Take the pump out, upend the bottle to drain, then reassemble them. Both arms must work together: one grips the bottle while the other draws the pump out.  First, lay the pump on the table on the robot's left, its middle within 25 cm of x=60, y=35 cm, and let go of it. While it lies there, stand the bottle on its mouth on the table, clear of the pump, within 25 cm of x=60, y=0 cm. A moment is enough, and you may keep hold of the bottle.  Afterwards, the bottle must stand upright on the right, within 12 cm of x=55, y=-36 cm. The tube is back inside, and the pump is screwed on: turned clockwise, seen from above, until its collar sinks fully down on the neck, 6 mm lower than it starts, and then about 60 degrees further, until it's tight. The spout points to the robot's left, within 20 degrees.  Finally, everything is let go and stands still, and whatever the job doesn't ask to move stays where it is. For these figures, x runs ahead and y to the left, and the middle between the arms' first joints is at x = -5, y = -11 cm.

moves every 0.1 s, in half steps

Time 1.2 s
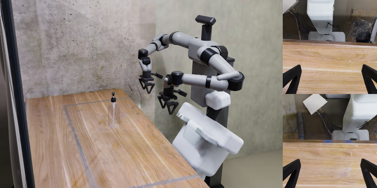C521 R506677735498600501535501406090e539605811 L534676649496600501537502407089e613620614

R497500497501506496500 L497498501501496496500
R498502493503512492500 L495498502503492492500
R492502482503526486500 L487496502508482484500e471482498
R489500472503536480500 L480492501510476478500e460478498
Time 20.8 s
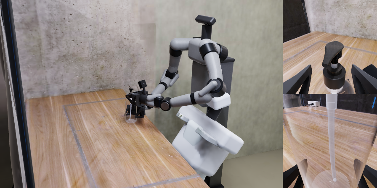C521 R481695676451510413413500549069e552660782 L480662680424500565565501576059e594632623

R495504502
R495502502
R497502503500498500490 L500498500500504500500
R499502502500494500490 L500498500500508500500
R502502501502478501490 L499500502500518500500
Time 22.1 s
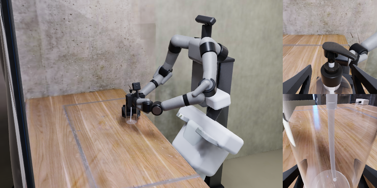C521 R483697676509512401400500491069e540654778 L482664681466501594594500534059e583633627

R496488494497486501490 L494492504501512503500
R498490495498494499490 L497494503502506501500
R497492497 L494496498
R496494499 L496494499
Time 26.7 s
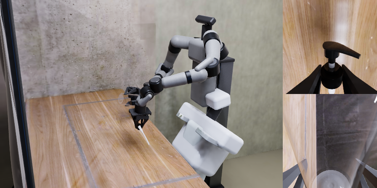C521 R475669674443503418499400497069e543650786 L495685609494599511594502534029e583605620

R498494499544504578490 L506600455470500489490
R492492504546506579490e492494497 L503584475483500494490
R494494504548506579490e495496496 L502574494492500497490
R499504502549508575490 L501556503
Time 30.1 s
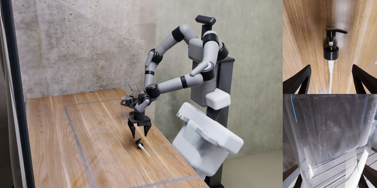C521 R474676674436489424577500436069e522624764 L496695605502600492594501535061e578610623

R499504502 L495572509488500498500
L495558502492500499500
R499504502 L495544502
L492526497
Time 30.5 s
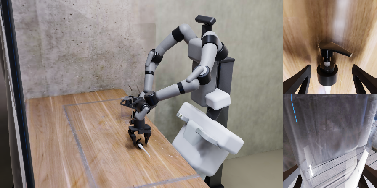C521 R474676674436489424577500436069e522624764 L497707605505599488594500535061e575616626

L491514497
L488504498
L488500498
L490500498
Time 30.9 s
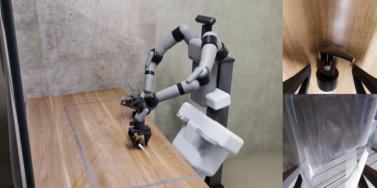C521 R474676674436489424577500436069e522624764 L497708605505599488594500535061e574617626

L490500498
L490500498
L490500498
L494500500
hold
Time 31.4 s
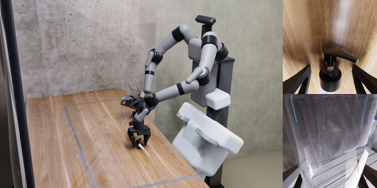C521 R474676674436489424577500436069e522624764 L496708605503599488594501535061e574617626

hold
hold
R500496500 L499500497500500500460
R500488500 L499500497500500500460
R500470500499500497490 L499498496500500500472
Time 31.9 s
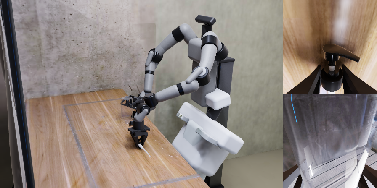C521 R474676674436490423577500436069e521622765 L495708605503599488594501535029e574617626

R499456502496500494490e489454496 L499498496500500500490
R495446502482496480490e491458501 L499498496500500500490
R495438496470494470490 L499498496500500500490
R508452490456490452490 L501492498
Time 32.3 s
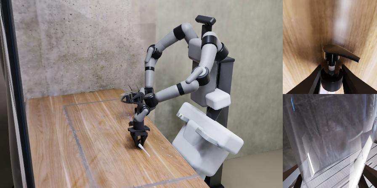C521 R475669674437492423577477440069e521617767 L495708604503599488594501535029e574617626

R508476501451490437490 L501484498
R507498511450492428490 L501464503
R515504512450490426490 L502448505504498501490
R512498509448492426490 L499422521515492505490
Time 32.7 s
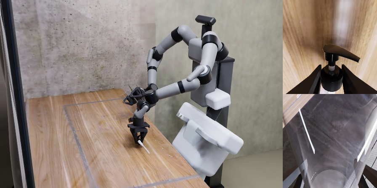C521 R476667674440496420553424463069e524624777 L495701607501600491594502535029e576614624

R507494509450494426490e538556559 L498408533524488509490
R510494508450496426490e543560556 L497398554538484514490
R515504512451496425490 L492390567546480519490
R517510513453496425490 L492388574547480523490
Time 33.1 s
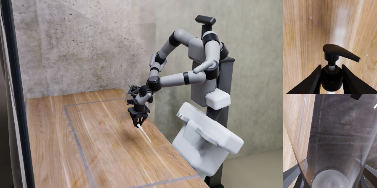C521 R478667675442501419503400496069e531634786 L492681621488597519589502546029e584607619

R507496509452498427490e544550531 L493394578548480526490
R506502507452500427490 L490394579547478528490e558492476
R511522506457500427490 L496404580547478528490e556502480
R507536505460504430490e555566501 L499408585547480530490
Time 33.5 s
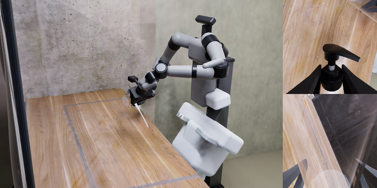C521 R479670676443504418453416528069e538643789 L488657639462579547581504559029e595604615

R499538502460508434490e565578492 L500410583545480529490
R507554498456510433490 L494404581543480533490
R511560493456508435490 L493400583543480535490
R496558501461512439490e568566465 L494402585542480537490
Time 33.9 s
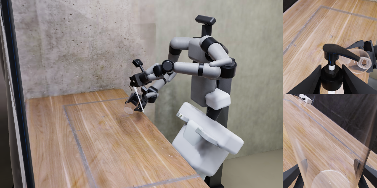C521 R480681677441508420425458551069e550656786 L485635656437548561570503571029e602605613

R494554500462512441490e573564463 L493402585539480538490
R506554496465510449490 L491414582536482536490
R504552495471508462490 L489424581532484535490
R493540502484506479490 L484450577528488529490
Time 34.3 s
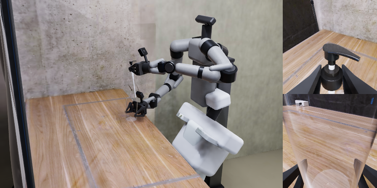C521 R480693676439511421421496561069e560665780 L482618671420515558559503581029e603611614

R492530499493504491490 L484472577523494525490
R494518500e521516478 L488502562516496514490
R491510501e521514482 L493512549511498510490e475536516
R496506501 L496512528504500506490e486508508
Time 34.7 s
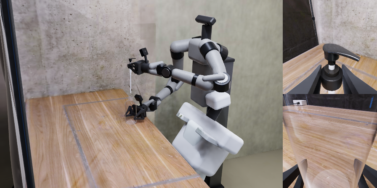C521 R480698676438511422422501562069e563667777 L480619683417500556556500583029e598623617

R496498499 L497516509
R496496501 L496500499
R496496501
R496496501
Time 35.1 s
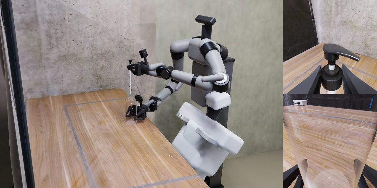C521 R480698676439511422421501562069e563667776 L480620683417500556556500583029e597623617

R496496501 Le499488497
R495496502 Le499488497
R497496501
L501504498
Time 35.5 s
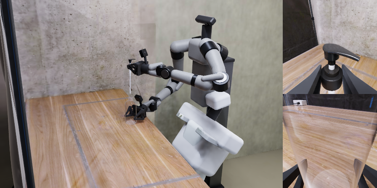C521 R480698676438511422421500562069e563667776 L480619683417499556556501583029e597622617

L501504496
hold
hold
hold
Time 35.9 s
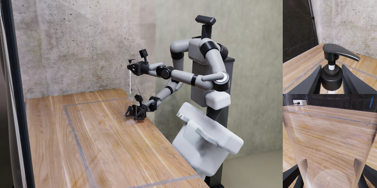C521 R480698676438511422421500562069e563668776 L480619683417500556556501583029e597622617

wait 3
L499500502
L501500503
L501504503
L502504505
L502512505e498490499
L502516505e498490499
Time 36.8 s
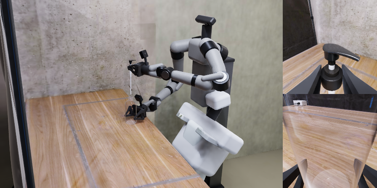C521 R480698676438511422421500562069e563668776 L480621684418500557557499582029e597621617

L500522500
L499524497
L500532500
L499536502
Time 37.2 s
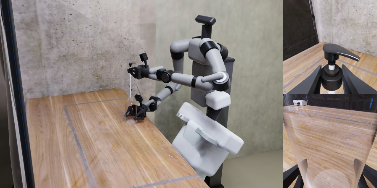C521 R480698676438511422421500562069e563668776 L480626683417500555555501583029e597622617

L501532504
L501526504e499504504
L502518505e497498501
L502514505
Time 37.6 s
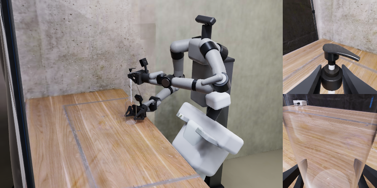C521 R480698676438511422421500562069e563668776 L480632683417501555555499583029e598623618

L501496504
hold
L501498503
L501498504
L501496504
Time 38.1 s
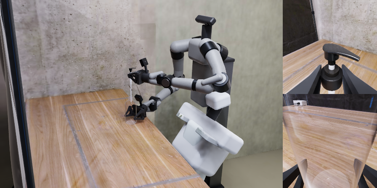C521 R480698676438511422421500562069e563668776 L480632683417500556556500583029e598623618

hold
hold
L498506499
L499512497
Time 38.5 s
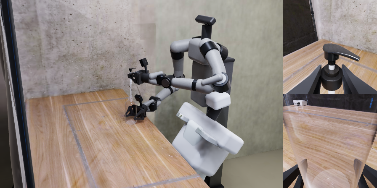C521 R480698676438511422421500562069e563668776 L480632683417500556556501583029e598624618

L498530493
L499544491
L500568489
L501574492
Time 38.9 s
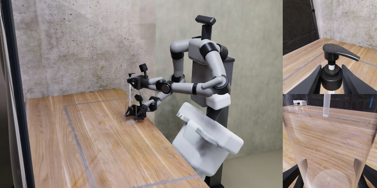C521 R480698676438511422421500562069e563668776 L479641680417500556556502583029e598628619

L501574496
L503574499
L504566501
L503558503
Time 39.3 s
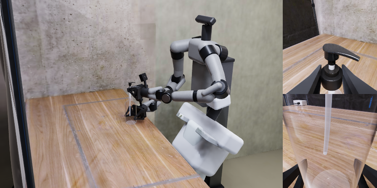C521 R480698676438511422421500562069e563668776 L479654679417500556556502583029e599634622

L503548503
L503542503
L503536503
L504534501
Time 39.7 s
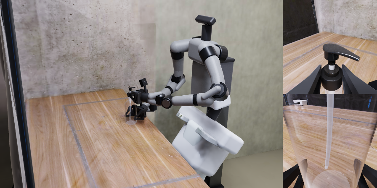C521 R480698676439511422421500562069e563668776 L479661679417500556556502583029e599638625

L504526501
L501522503
L502520501
L503516499
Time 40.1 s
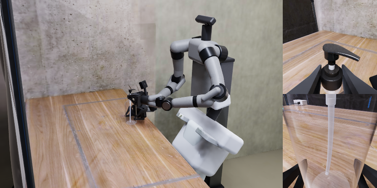C521 R480698676439511422421500562069e563668776 L479664680417500556556502583029e598640626

L503508499
L503508499
L503506499
L503508499
L500506500
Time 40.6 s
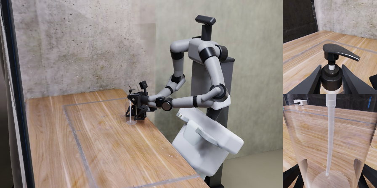C521 R480698676439511422421500562069e563668776 L479664680417500556556501583029e599640626

L500504500
hold
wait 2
R500500500500494500490 L500504500500504500490
R500500500500486500490 L501506503500510500490
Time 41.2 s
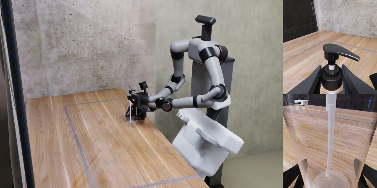C521 R480698676441511420420500560069e563667777 L480665680418499557557502582029e598640626

R501500498500474500490 L499508502500518500490
R501498498500468500490 L499508502501526498490
R501498496500462500490 L499506502501532498490
R503498497500458500490 L502504501501534498490
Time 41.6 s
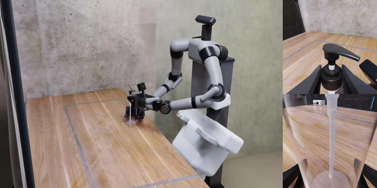C521 R481698676461511409408501540069e557664779 L480666680431499572572501569029e595640626

R503498497501458503490 L500500500500534500490
R505498498500460500490 L501498503500534500490
R505498498500460500490 L499498502500534500490
R505498498500458500490 L499496502500536500490
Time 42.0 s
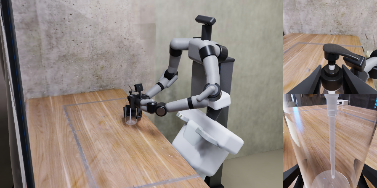C521 R482698676488511401401500512069e550660779 L481666681451499587587502549029e590639628

R505500498500458500490 L497496501501534498490
R506500496500462500490 L500496500499530497490
R506500496501470498490 L498494499498524499490
R507500494501474498490 L498494499500520500490
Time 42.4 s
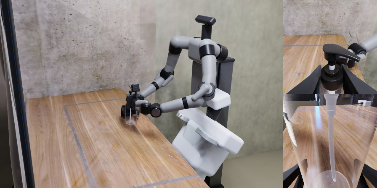C521 R482698676512511401401500488069e543658774 L481666681469500595595500531029e583639630

R506500496501478498490 L498496499500518500490
R505500498500478500490 L500498500498516499490
R505500498500484500490 L500496500497512501490
R506498496500488500490 L502498501497510501490
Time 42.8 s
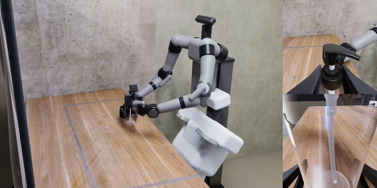C521 R483698676523510403403500477069e539656770 L481666681477500597597500523029e579639632

R504498495500494500490 L502498501498506499490
R503498497
R505498498
R503498497
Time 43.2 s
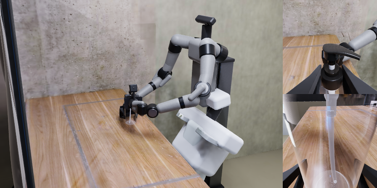C521 R483698676524510403403500476069e539656769 L481666681478500598598500522029e578639633

R503500497
R503500497
R503498497
hold
hold
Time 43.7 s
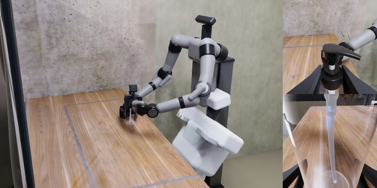C521 R483698676524510403403500476069e539656769 L481666681479500598598500521029e578639633

L500500500500502500540
L500500500500502500540
L496498499502498501531
L496496501502498501510
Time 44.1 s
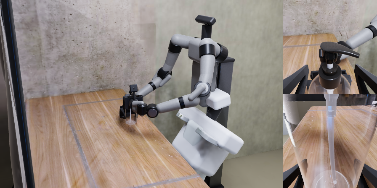C521 R483698676525510404403500475069e538656769 L482667681481501598598500519068e578639633

L496496501
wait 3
L499500497
hold
L500498489
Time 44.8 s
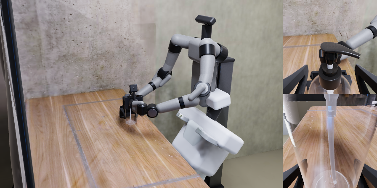C521 R483698676525510404403500475069e539656769 L482666681480501598598499520069e578639632

R500498500 L501496479
R497490503 L508490460499494502500
R495486509503504499490 L515486446499490502500
R476484525503514499490 L520484435497482501500
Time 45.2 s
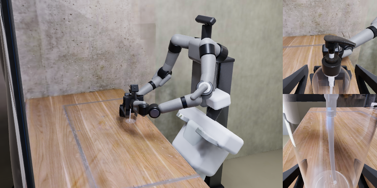C521 R482694675523510403403499477069e539655771 L483663674475500597597501525069e582637630

R459486542503522499490 L518482434498476499500
R441498562503532497490 L520492450498480499500
R428504574501540498490 L518496462498484499500
R422508580501544498490 L511498481500490500500
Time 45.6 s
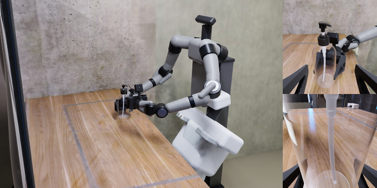C521 R469692686499510400400498501069e541655778 L485661665462501593593501538069e589634624

R424510579501546496490 L506498489
R422508578501546496490 L503500497
R422506580503544499490
R422506578503544499490
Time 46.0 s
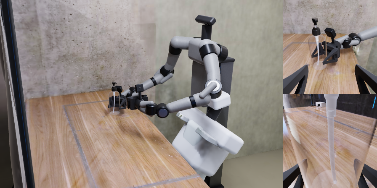C521 R452692701467510406406499533069e544655782 L485661664462501592592500538069e590634624

R423504576501544498490
R436510564499536497490
R448518554499530497490
R470526530499518497490
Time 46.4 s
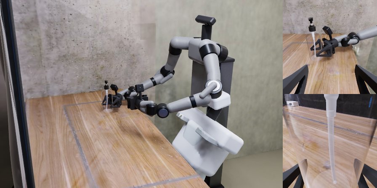C521 R440694713446511416416500554069e544656782 L486661664462501592592501538069e591634624

R483522513500510500490
R494520504
R493510502
R493504502
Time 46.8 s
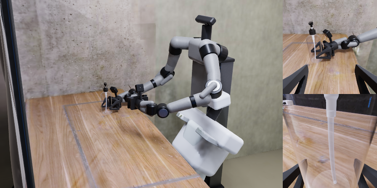C521 R439698714443511419418500557069e544657779 L486661664462501592592501538069e591634624

R497504501
R499504502500498500521
R499502502500498500521
R499502502500498500516
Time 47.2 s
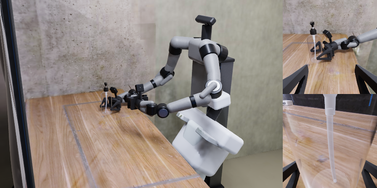C521 R439699715443510418418501557088e544657778 L486661664462501592592501538069e591634624

hold
hold
hold
hold
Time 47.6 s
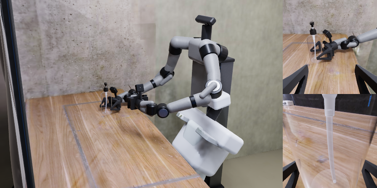C521 R439698715444510418418500557089e544657779 L486661664462501592592501538069e591634624

R503494503
R506488507
R513476517
R518480532
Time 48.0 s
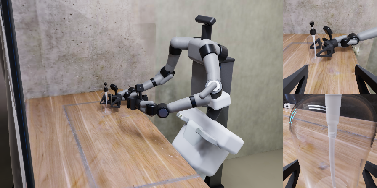C521 R440692715444508417417499556089e545656782 L486661664461501592592501538069e591634624

R525474543504502495500
R530466547
R531456554
R536458558
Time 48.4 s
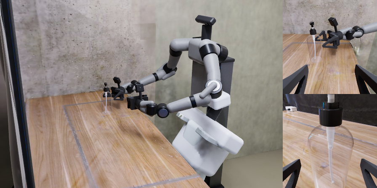C521 R445682723444508418417499556089e550653795 L486661664461501592592501538069e591634624

R535470551
R531478543
R522490527
R515500516
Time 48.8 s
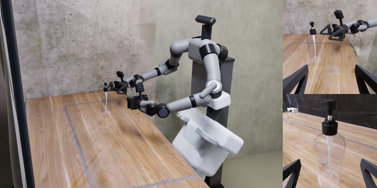C521 R449675730444509418417499556089e555647804 L486661664461501592592501539069e591634624

R510508508
R504508506
R503508503
R503506503
R502508505
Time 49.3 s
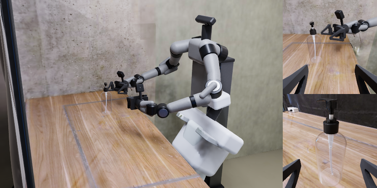C521 R450676730444510418417499556089e555647805 L486661664461501592592501539069e591634624

R502508505
R501506503
R499504502
hold
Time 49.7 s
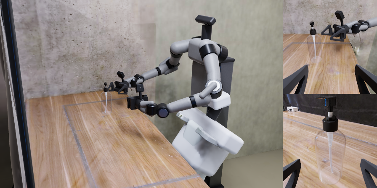C521 R450676731444511418417500556089e555647805 L486661664461501592592501539069e591634624

hold
hold
hold
hold
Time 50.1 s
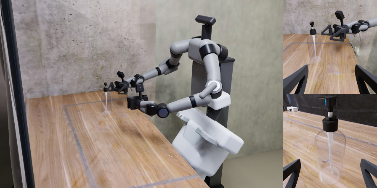C521 R450676731444511418417500556089e555647805 L486661664461501592592501539069e591634624

hold
hold
hold
hold
